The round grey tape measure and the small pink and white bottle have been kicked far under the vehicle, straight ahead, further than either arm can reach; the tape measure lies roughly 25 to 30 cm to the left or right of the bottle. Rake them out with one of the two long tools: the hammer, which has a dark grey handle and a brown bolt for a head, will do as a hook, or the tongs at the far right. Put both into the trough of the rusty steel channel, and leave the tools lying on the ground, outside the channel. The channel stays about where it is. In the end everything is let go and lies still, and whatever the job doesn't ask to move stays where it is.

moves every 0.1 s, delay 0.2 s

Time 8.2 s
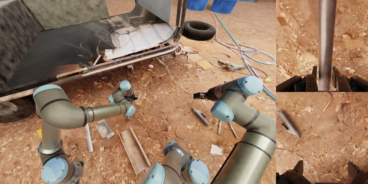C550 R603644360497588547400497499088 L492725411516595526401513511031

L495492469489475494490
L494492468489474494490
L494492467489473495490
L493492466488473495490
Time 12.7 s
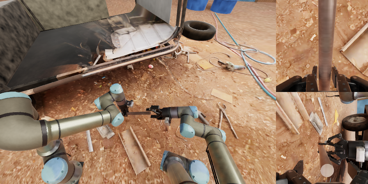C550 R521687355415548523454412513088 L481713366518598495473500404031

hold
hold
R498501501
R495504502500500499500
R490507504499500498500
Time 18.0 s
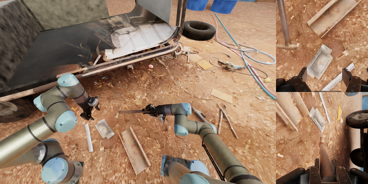C550 R514689362419553525450415516027 L433672341518598495473500404071

R513485571498506493490
R513486582499508492490
R513487591499509492490
R511489599500511493490
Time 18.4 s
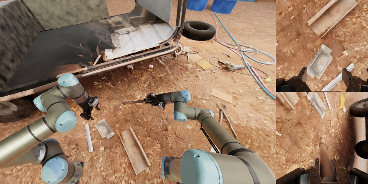C550 R518683385425559529445419521027 L433672341518598495473500404071

R509492606500512494490
R505496611501514495490
R502499614502515496490
R498503613503516497490
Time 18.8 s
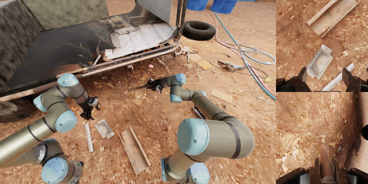C550 R522679426436565540441425529027 L433672341518598495473500404071

R495507611504517498490
R491511607504518500490
R488513601505518502490
R485515593506517504490
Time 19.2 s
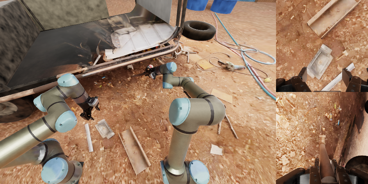C550 R520680467448565556447424538027 L433672341518598495473500404071

R482517584507517505490
R481519575507516506490
R480520564507515507490
R481519554507514507490
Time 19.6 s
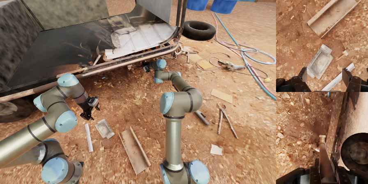C550 R514685495456558569458419541027 L433672341518598495473500404071

R481518544507513508490
R484517535507511507490
R486515526506509507490
R489513519505507506490
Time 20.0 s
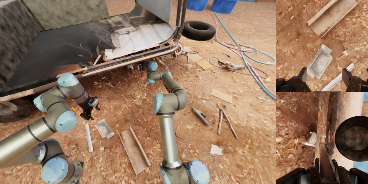C550 R506692516464546581475412540027 L433672341518598495473500404071

R491510513503506505490
R495506508502504503490
R498502503
hold
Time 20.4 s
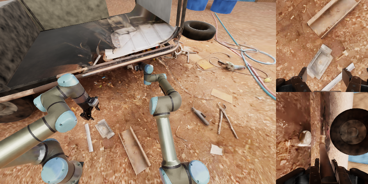C550 R503696521467541585483409537027 L433672341518598495473500404071

hold
hold
hold
hold
hold
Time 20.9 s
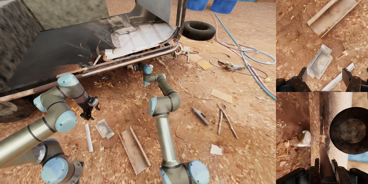C550 R502697521468540586484408537027 L433672341518598495473500404071

hold
R500504504499500499490
R499516512496499498490
R497527518492499496490
R498530516492499497490
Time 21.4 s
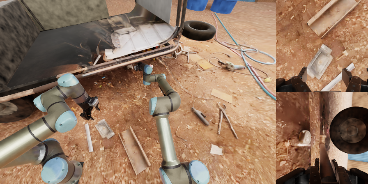C550 R502697522468541586484409538027 L433672341518598495473500404071

R500517508496500498490
R500506502
hold
hold
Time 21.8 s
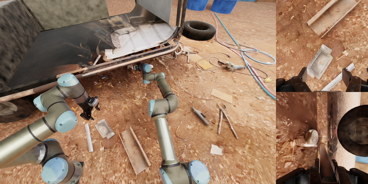C550 R501704526469548582481412544027 L433672341518598495473500404071

hold
R500501500
R500501498
R501501495
R501500492
R502497489
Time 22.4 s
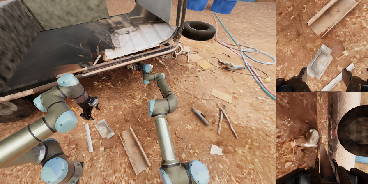C550 R502705526469548582481412544027 L433672341518598495473500404071

R502497485
R503498480
R504498476
R504499471
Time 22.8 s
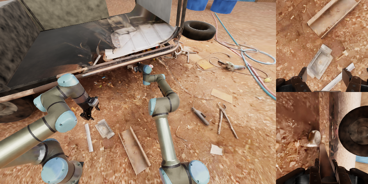C550 R502705521469548582481412544027 L433672341518598495473500404071

R505499466
R506499460
R507500454
R508500448
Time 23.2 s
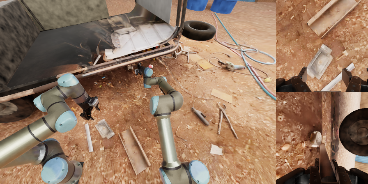C550 R504705509469548582481412544027 L433672341518598495473500404071

R509499442
R510500437
R510500431
R511500428
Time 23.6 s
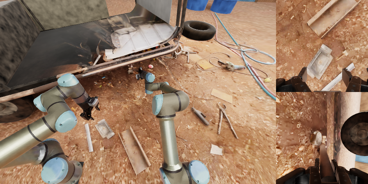C550 R508706489469548582481412544027 L433672341518598495473500404071

R512500424
R512500422
R512499420
R512500420
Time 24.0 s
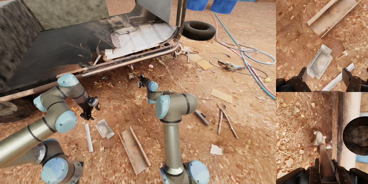C550 R512706462469548582480412544027 L433672341518598495473500404071

R512500420
R512500422
R511500425
R511500430
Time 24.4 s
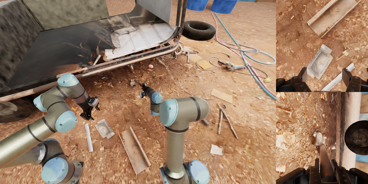C550 R517706433469548582481412544026 L433672341518598495473500404071

R510501436
R509501442
R507500452
R506500460
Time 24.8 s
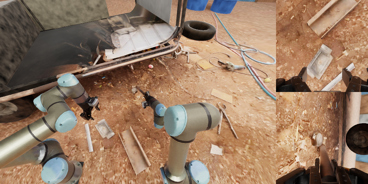C550 R520706409469548582481412544026 L433672341518598495473500404071

R505500471
R503501482
R502500493
R501500498
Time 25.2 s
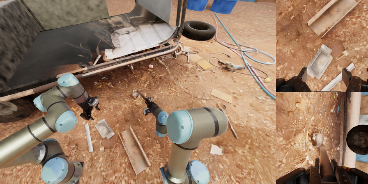C550 R522705397469548582481412544026 L433672341518598495473500404071

hold
hold
hold
R500501503
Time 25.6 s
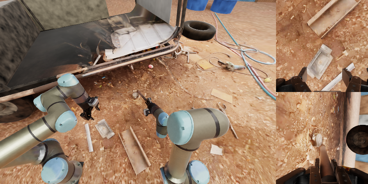C550 R522705397469548582481412544026 L433672341518598495473500404071

R501500514
R502499531500501500490
R504498549
R506498564501502499490
R509497576501503499490
R512497585502503499490
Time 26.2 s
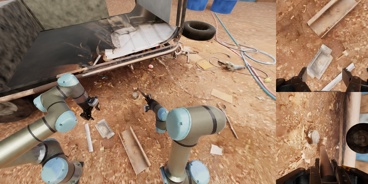C550 R523705412470548583481412544026 L433672341518598495473500404071

R516495592502503499490
R520495597502503499490
R523494599502504499490
R528494599502504499490
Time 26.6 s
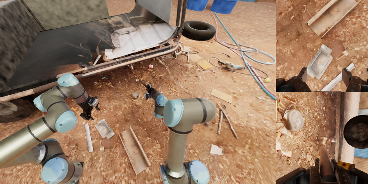C550 R527703440473546585481411542026 L433672341518598495473500404071

R531494596502503499490
R534494592502503499490
R535494586502503499490
R537494579502504499490
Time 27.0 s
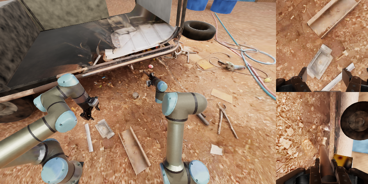C550 R537701475478544587482411541026 L433672341518598495473500404071

R537494570501504499490
R535495561501503499490
R533495552501502499490
R530495543502502499490
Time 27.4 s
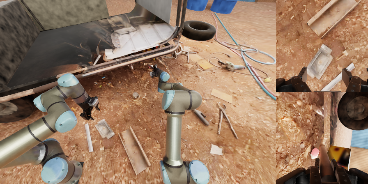C550 R549698503482543589483410540026 L433672341518598495473500404071

R524497533
R518498524
R512499514
R505499507
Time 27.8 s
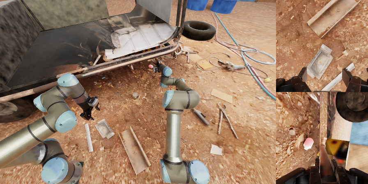C550 R560697519485541590483409539026 L433672341518598495473500404071

R501501502
hold
hold
hold
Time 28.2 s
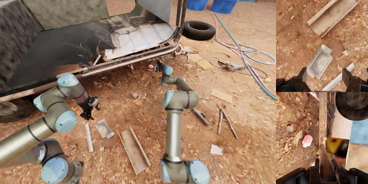C550 R561696521485541590483409539026 L433672341518598495473500404071

hold
hold
hold
hold
hold
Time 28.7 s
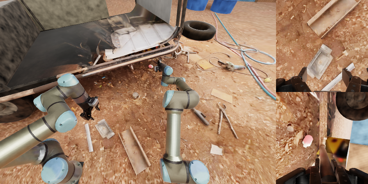C550 R561697521485541590483409539026 L433672341518598495473500404071

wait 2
R502509504497501500490
R504527511493502499490
R506535514490502499490
R503525509494501499490
R501508503
hold
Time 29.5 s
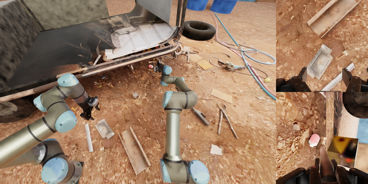C550 R562706524487549586483413547026 L433672341518598495473500404071

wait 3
R500500498
R499500494
R499500487
R498497480
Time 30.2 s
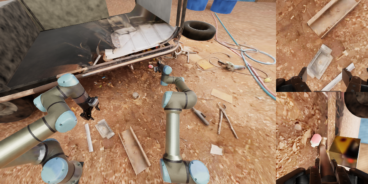C550 R562706524487549586483413547026 L433672341518598495473500404071

R497496473
R497496466
R496496458
R495496450
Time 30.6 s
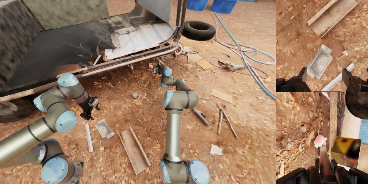C550 R562706517487549586483413547026 L433672341518598495473500404071

R494497443
R494496436
R493497429
R493496424
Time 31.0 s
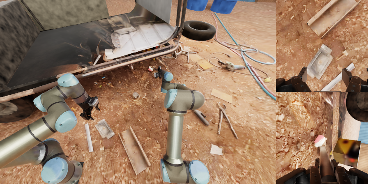C550 R560706496487549586483413547026 L433672341518598495473500404071

R492497420
R492497416
R492498413
R492498413
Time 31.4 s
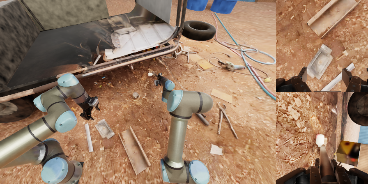C550 R558706471487549586483413547026 L433672341518598495473500404071

R492498414
R492498418
R492498423
R493499431
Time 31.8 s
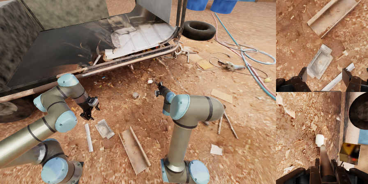C550 R556705436487549586483413547026 L433672341518598495473500404071

R494499439
R495499450
R496499462
R498500477
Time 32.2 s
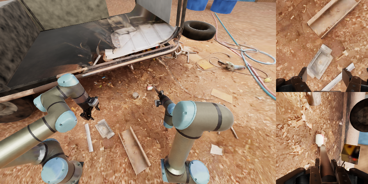C550 R554705415487549586482413547026 L433672341518598495473500404071

R499500489
R500499497
hold
hold
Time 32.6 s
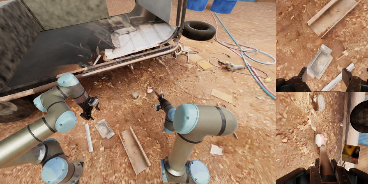C550 R553705407487549586482413547026 L433672341518598495473500404071

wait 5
R506503503
R523509510503499500490
R543517516506499500490
R556521516509499499490
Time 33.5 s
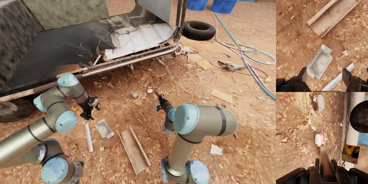C550 R555706408486548587482413546026 L433672341518598495473500404071

R554521510509499498490
R539515504507499498490
R519508501503499499490
R504502500
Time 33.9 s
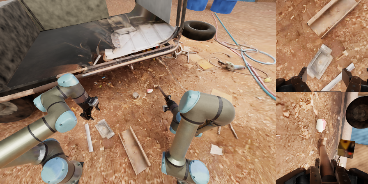C550 R572712413486539591481409537026 L433672341518598495473500404071

hold
hold
hold
R500500500500500500540
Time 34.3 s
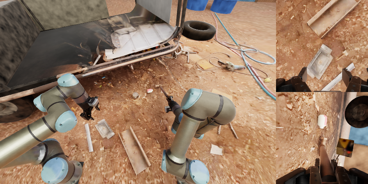C550 R575713413486538591480408535026 L433672341518598495473500404071

R500500500500500500540
R500500500500500500540
R500501500500500500540
R500501500500500500539
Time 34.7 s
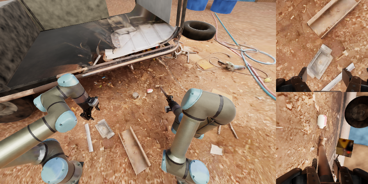C550 R575713413486538591480408535043 L433672341518598495473500404071

R500501500500500500525
R500502500499500500512
R500502500
hold
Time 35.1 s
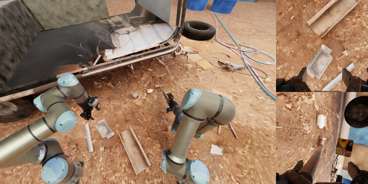C550 R575713413486538592480408535088 L433672341518598495473500404071

hold
hold
R503517484495503503500
R506546453485508509500
R506557438480511512500
